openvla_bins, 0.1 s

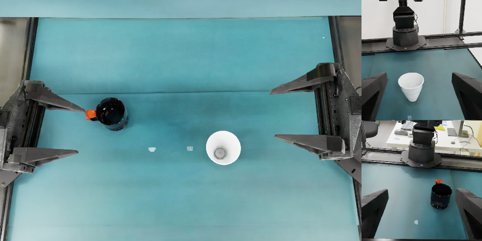R 162 -11 516, -100 3 7, -2 -98 21, 65. L -180 17 535, 99 11 0, -10 96 -26, 65. Camera 810, -1 -28 -96

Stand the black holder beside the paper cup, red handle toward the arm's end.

116 125 128 132 138 127 253 126 139 125 128 131 138 255
